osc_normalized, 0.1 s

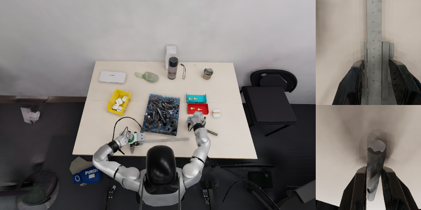R 309 -303 13, -16 -30 -94, 89 -45 -1, 16. L 241 132 13, 0 -37 -93, -100 1 0, 29. Camera -29 12 1076, 45 -2 -89, -6 -100 -1

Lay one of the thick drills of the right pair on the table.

[0.000, 0.000, 0.000, 0.000, 0.000, 0.000, 1.00, 0.000, 0.000, 0.000, 0.000, 0.000, 0.000, 1.00]
